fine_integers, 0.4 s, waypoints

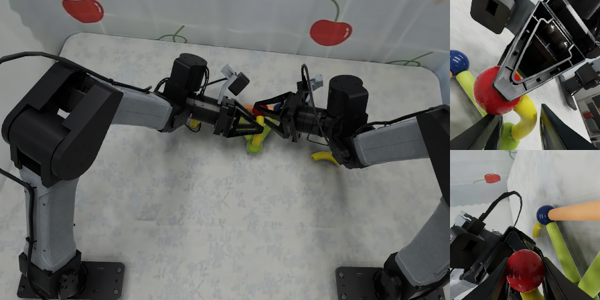R 353 -67 85, 38 87 -30, -16 -26 -95, 34. L 322 -54 73, -19 -95 -23, -71 -3 70, 40. Camera -11 2 696, 40 2 -92, 2 -100 -1
35265,-6732,8454,-18415,4189,-2550,3438,32185,-5381,7346,16188,-8413,4008,3988

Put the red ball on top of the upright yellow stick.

35829,-6920,8624,-18459,4468,-2933,0,31787,-4922,7555,15983,-8533,3790,4014
